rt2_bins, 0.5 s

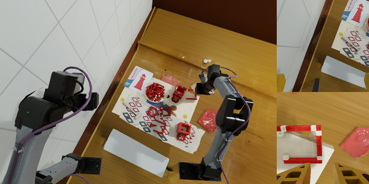R 461 -367 63, 9 2 -100, 1 -100 -2, 23. L 269 252 409, 48 -1 -88, 0 -100 1, 93. Camera 75 21 997, 36 1 -93, 5 -100 1

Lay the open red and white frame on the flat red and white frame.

0 129 127 128 128 129 128 191 128 128 128 128 128 128 0
